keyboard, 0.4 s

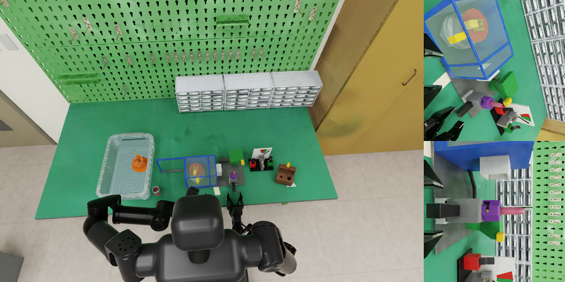R 116 1385 501, -4 9 100, 100 0 4, 51. L -69 1209 428, 35 58 74, 90 0 -43, 33. Camera 1425, -1 85 53, 100 1 0

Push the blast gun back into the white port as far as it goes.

R> f2 w14 x1
